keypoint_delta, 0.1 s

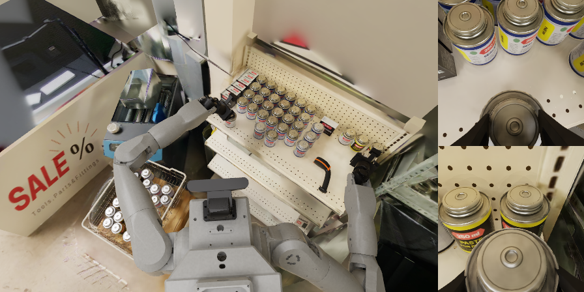R 722 1122 565, 58 42 70, 77 0 -64, 62. L 39 1091 832, 54 78 31, 55 -5 -84, 45. Camera 1197, -2 87 50, 100 2 0

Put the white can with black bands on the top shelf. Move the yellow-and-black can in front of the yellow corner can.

R505507500532499474469499526 L505499504476501539525496464
